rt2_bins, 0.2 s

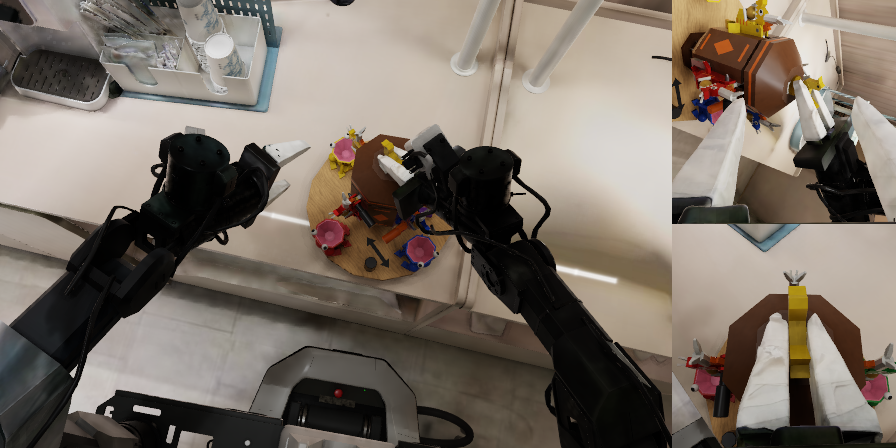R 474 -3 245, 58 65 -49, 74 -67 0, 10. L 406 127 308, 67 -48 -57, 47 -33 82, 69. Camera 164 24 935, 27 5 -96, 17 -99 0

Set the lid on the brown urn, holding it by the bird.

0 128 128 129 128 128 128 255 128 128 128 128 128 128 74
